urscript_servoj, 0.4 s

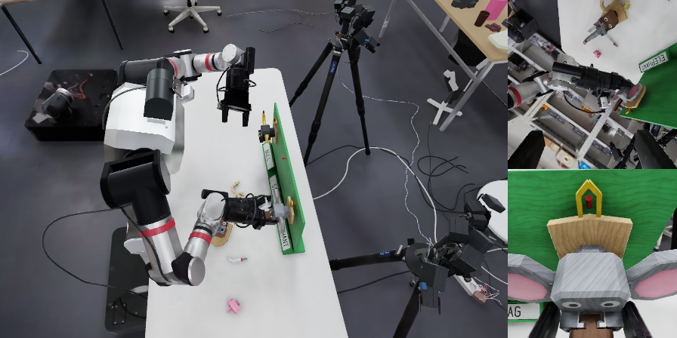R joints -25 -49 60 -121 40 69 1, 362 -166 204, 89 0 -45, -1 -100 -2, 56. L joints -30 57 4 -117 115 86 -74, 266 131 412, -17 -83 -54, 79 22 -58, 85. Camera 231 -695 1285, 7 57 -82, 99 -13 0
servoj([-0.4357, -0.8520, 1.0416, -2.1064, 0.6902, 1.2128, 0.0089]) # right
rq_move(92) # right
servoj([-0.5186, 0.9953, 0.0622, -2.0459, 2.0123, 1.4979, -1.2879]) # left
rq_move(8) # left

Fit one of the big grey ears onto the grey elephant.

servoj([-0.4528, -0.8472, 1.0319, -2.0841, 0.6719, 1.1974, 0.0123]) # right
rq_move(211) # right
rq_move(3) # left
